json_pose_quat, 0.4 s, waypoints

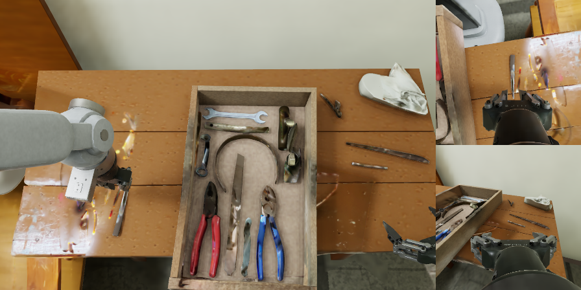R 307 -336 119, 79 23 -57, 28 -96 0, 102. L 383 277 60, 0 0 -100, 15 99 0, 30. Camera 111 55 943, 40 0 -92, -1 -100 0
{"right": {"position": [0.307, -0.336, 0.119], "rotation": [0.065, -0.877, -0.128, -0.458], "gripper": 0.102}, "left": {"position": [0.383, 0.277, 0.060], "rotation": [0.001, 0.078, 0.997, -0.001], "gripper": 0.030}}

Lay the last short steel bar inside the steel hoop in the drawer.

{"left": {"position": [0.356, 0.281, 0.059], "rotation": [0.002, 0.072, 0.997, 0.000]}}
